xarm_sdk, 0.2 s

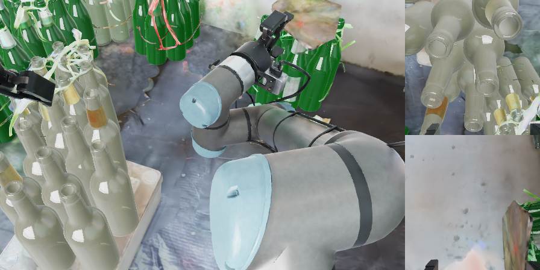R 735 -78 353, 87 -50 0, 3 5 -100, 87. L 374 341 426, 50 -1 -87, -1 100 -2, 87. Camera -4 1 850, 63 9 -77, 16 -99 2
right.set_servo_cartesian([734.7, -78.4, 353.2, -89.8, 3.1, -119.8])
right.set_gripper_position(843)
left.set_servo_cartesian([374.3, 341.1, 425.7, -178.9, 30.0, -178.8])
left.set_gripper_position(844)

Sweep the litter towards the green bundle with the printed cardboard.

finish()
